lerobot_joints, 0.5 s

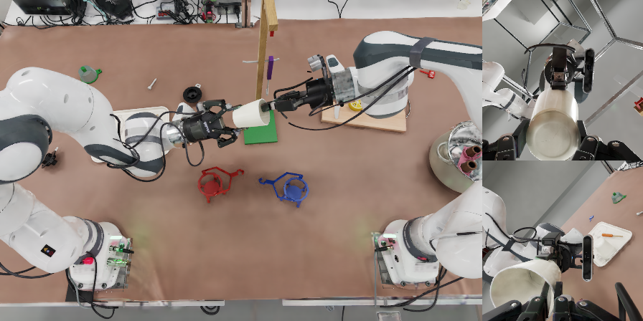R joints 50 -14 -9 -141 96 131 -79, 326 -41 358, -8 94 -33, 71 -18 -68, 6. L joints -34 12 -4 -148 -132 78 30, 299 30 349, 1 -91 42, 72 30 63, 55. Camera -92 24 1045, 36 1 -93, 0 -100 -1
{"right_j1.pos": 50.2, "right_j2.pos": -13.9, "right_j3.pos": -9.2, "right_j4.pos": -141.4, "right_j5.pos": 96.4, "right_j6.pos": 131.4, "right_j7.pos": -78.8, "right_grip.pos": 7, "left_j1.pos": -33.8, "left_j2.pos": 11.8, "left_j3.pos": -4.3, "left_j4.pos": -148.0, "left_j5.pos": -132.1, "left_j6.pos": 77.6, "left_j7.pos": 29.7, "left_grip.pos": 64}

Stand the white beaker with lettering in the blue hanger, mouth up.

{"right_j1.pos": 50.2, "right_j2.pos": -13.9, "right_j3.pos": -9.0, "right_j4.pos": -141.4, "right_j5.pos": 95.9, "right_j6.pos": 131.7, "right_j7.pos": -78.4, "right_grip.pos": 0, "left_j1.pos": -33.8, "left_j2.pos": 11.7, "left_j3.pos": -4.2, "left_j4.pos": -148.0, "left_j5.pos": -132.2, "left_j6.pos": 77.8, "left_j7.pos": 30.0, "left_grip.pos": 94}
